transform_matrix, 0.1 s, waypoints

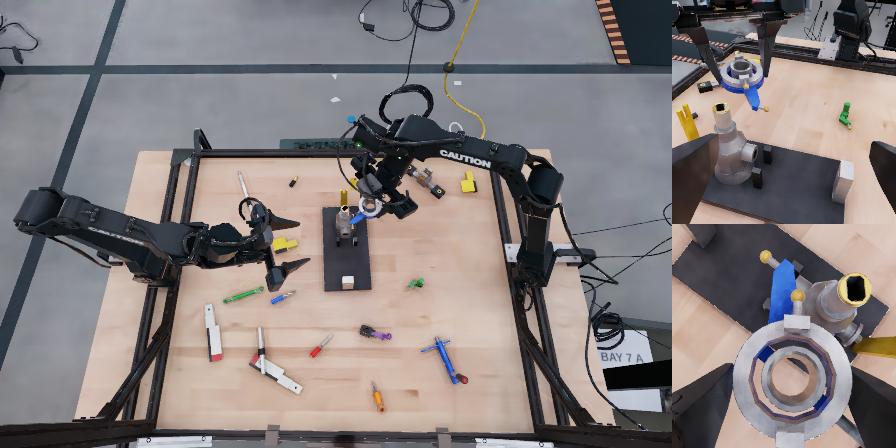R 138 -69 146, -22 31 -93, 80 60 1, 60. L 18 94 206, 28 -89 -36, -96 -29 -3, 80. Camera -300 -2 1023, 40 2 -92, 1 -100 -2
right matrix: -0.560 0.799 -0.220 0.138 0.737 0.602 0.309 -0.069 0.380 0.011 -0.925 0.146; gripper: 0.060
left matrix: 0.079 -0.955 0.284 0.018 -0.355 -0.293 -0.888 0.094 0.931 -0.031 -0.363 0.206; gripper: 0.080

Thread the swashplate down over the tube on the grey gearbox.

right matrix: -0.528 0.820 -0.221 0.143 0.751 0.572 0.331 -0.064 0.397 0.009 -0.918 0.153; gripper: 0.019
left matrix: 0.097 -0.933 0.346 0.035 -0.336 -0.358 -0.871 0.077 0.937 -0.032 -0.349 0.184
